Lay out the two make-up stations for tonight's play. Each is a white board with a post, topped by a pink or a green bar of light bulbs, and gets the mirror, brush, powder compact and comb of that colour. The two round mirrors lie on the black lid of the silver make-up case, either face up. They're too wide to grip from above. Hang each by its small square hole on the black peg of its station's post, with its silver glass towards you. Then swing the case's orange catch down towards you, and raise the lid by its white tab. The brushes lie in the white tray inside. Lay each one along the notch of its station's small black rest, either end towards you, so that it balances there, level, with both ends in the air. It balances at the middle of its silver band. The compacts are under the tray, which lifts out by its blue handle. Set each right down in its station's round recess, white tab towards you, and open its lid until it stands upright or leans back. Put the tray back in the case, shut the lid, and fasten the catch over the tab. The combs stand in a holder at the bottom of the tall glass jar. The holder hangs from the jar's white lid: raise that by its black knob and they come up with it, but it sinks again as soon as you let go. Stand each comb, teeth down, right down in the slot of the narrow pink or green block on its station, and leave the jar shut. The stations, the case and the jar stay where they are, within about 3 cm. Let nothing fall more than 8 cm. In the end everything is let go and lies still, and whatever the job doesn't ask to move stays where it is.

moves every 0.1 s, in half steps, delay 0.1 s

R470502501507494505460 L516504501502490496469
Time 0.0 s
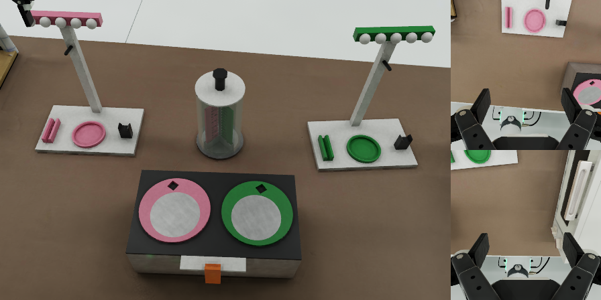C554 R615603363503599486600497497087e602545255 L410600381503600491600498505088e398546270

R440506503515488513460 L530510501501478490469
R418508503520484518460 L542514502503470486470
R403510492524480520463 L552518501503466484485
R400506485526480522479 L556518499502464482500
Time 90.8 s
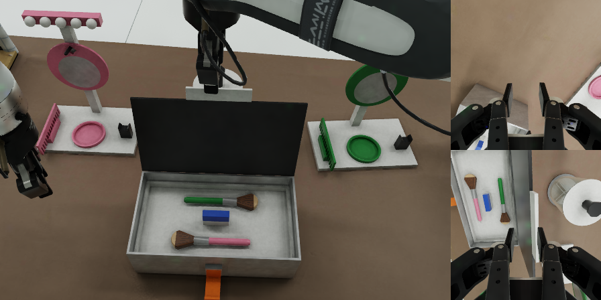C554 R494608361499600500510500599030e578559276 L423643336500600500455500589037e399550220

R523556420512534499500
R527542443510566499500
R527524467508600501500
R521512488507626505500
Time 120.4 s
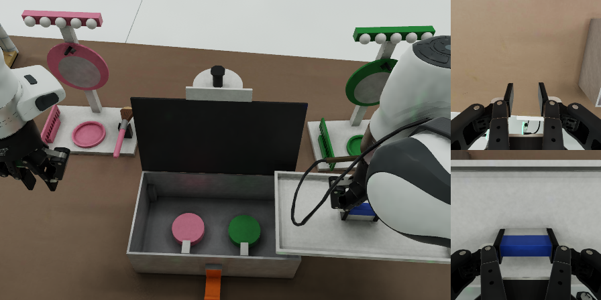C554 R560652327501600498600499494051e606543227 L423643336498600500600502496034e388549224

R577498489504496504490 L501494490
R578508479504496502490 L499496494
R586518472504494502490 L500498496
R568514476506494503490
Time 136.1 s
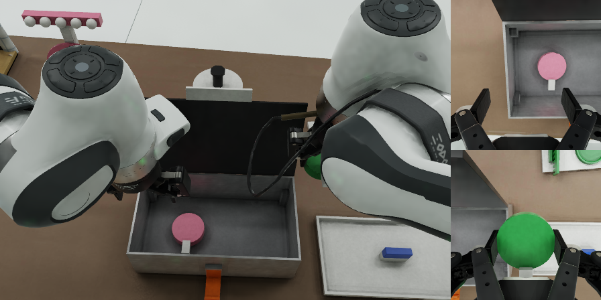C554 R544639347502598520600498499064e599543235 L469648333501599517600500496088e397546232

R565508512498496504490 L573528512
R560518521499496506490 L554546515
R553530529501494506490 L536564519
R554542541501494506490 L528582522
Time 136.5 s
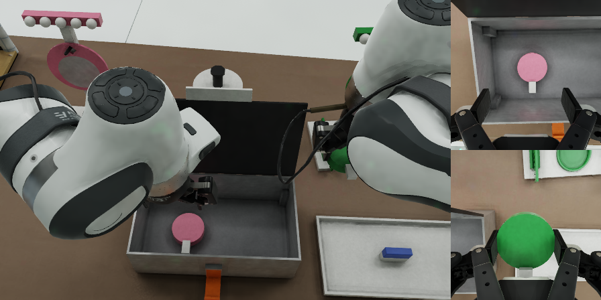C554 R554640351503598519600497500064e600543235 L479653332503598519600498496088e401545238

R543542534499496506490 L520574520500498504500
R542548540499496506490 L514582517
R540550545499496506490 L507586513
R545554554499496506490 L501592512
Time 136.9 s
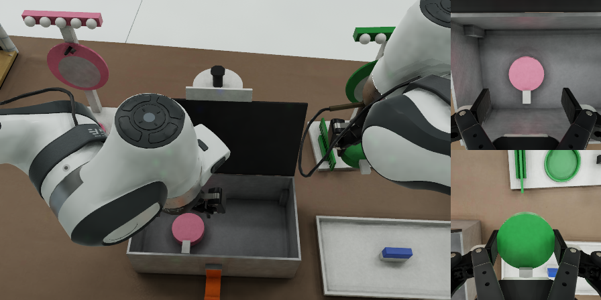C554 R562646357502598520600498502064e600543239 L482664333502598519600499496088e405545247

R536544545 L501578512
R539544551 L501552510
R537544557500496504490 L503528512
R544546562 L503512512
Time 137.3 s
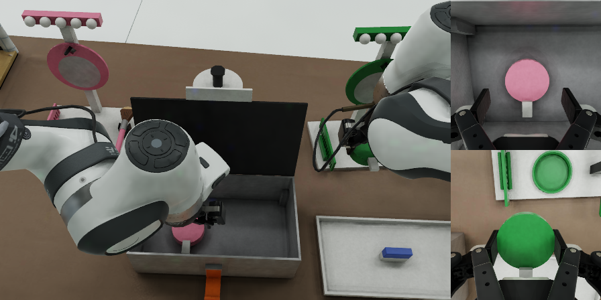C554 R570653364501598519600498503064e599544246 L482674332502598518600499497088e408545254

R535538553 L501504514
R535544555 L501502514
R535546559 L501502514
R538550565498496504490 L503504512
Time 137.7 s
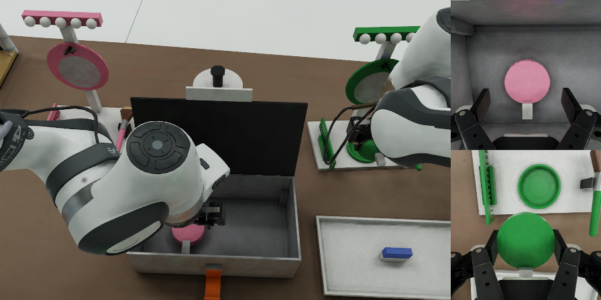C554 R576659371501598520600498504064e597545254 L481674333501598519600499497088e408545254

R533544557 L505504508
R521546552 L507504505
R508544545 L504504504
R499540538 L502502502
